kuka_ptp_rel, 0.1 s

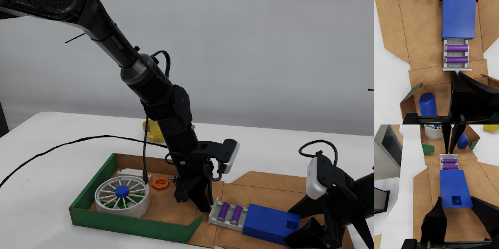R joints -10 129 -39 -91 -45 4, 271 -180 24, 11 69 -71, 99 -16 -1, 64. L joints -39 132 -76 -31 31 86, 297 -15 23, -6 -34 -94, -99 15 1, 7. Camera -167 -73 435, 88 18 -45, 20 -98 0

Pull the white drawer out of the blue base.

R: GRIP(23.4)
L: PTP_REL {A1 0.03, A2 -0.01, A3 0.03, A4 -0.02, A5 -0.02, A6 0.05}
L: GRIP(0.0)
